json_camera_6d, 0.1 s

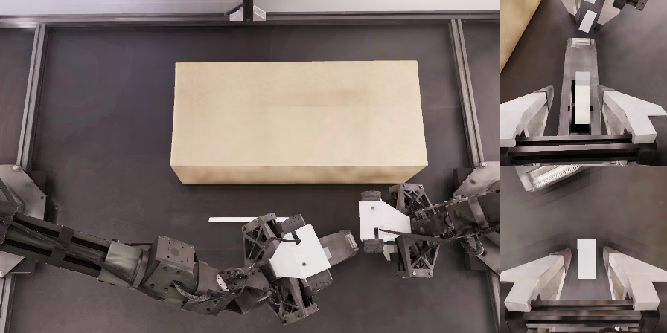R 245 121 794, -25 28 93, 0 -96 29, 33. L 92 136 697, 63 -7 77, 40 88 -25, 45. Camera 815, -1 -28 -96
{"right": {"position": [0.245, 0.121, 0.794], "rotation": [-0.968, -0.072, -0.239, 0.001, -0.958, 0.286], "gripper": 0.033}, "left": {"position": [0.092, 0.136, 0.697], "rotation": [0.661, -0.470, -0.584, 0.401, 0.880, -0.254], "gripper": 0.045}}

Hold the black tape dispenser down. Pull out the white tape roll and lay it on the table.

{"right": {"position": [0.245, 0.113, 0.769], "rotation": [-0.968, -0.080, -0.237, 0.009, -0.958, 0.288], "gripper": 0.036}, "left": {"position": [0.095, 0.133, 0.681], "rotation": [0.645, -0.469, -0.603, 0.394, 0.880, -0.263], "gripper": 0.044}}
